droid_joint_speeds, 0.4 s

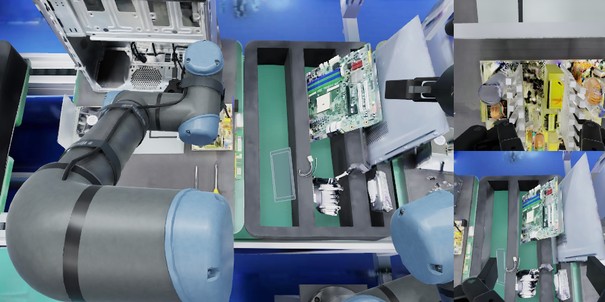R joints -73 -54 -111 -77 83 15, 373 -288 435, 48 1 -88, 0 -100 -2, 88. L joints -94 -107 -118 -45 90 -94, 491 65 44, 0 0 -100, 100 0 0, 50. Camera 73 22 985, 34 0 -94, 0 -100 0

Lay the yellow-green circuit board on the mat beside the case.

[0.00, 0.00, 0.00, 0.00, 0.00, 0.00, 0.00, 0.00, -0.03, -0.02, 0.05, 0.00, 0.00, 0.25]
